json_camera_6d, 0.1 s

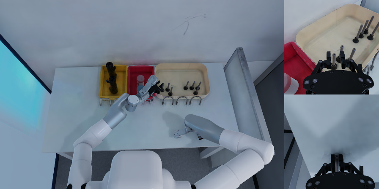R 357 243 1267, 37 35 86, -16 -89 43, 8. L 109 -66 1269, 65 -46 61, 72 62 -30, 19. Camera 1262, 0 -43 -90
{"right": {"position": [0.357, 0.243, 1.267], "rotation": [-0.915, 0.297, 0.272, -0.160, -0.887, 0.432], "gripper": 0.008}, "left": {"position": [0.109, -0.066, 1.269], "rotation": [0.244, -0.636, -0.732, 0.724, 0.622, -0.300], "gripper": 0.019}}

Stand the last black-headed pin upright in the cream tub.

{"right": {"position": [0.357, 0.232, 1.245], "rotation": [-0.915, 0.297, 0.272, -0.161, -0.889, 0.428], "gripper": 0.000}, "left": {"position": [0.109, -0.066, 1.269], "rotation": [0.244, -0.637, -0.731, 0.724, 0.621, -0.300], "gripper": 0.020}}
